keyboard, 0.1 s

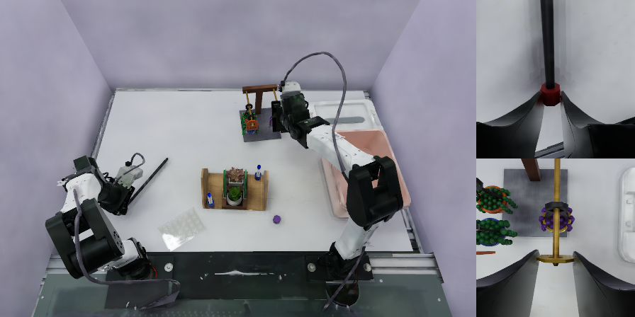R 153 793 630, -9 60 80, 99 -1 12, 41. L -386 916 358, 18 95 24, 86 -4 -50, 22. Camera 948, 0 86 52, 100 0 0

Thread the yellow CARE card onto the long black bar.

R> a2 r7 s9 k1 q1 x41 L> d1 r10 w8 e7 x22
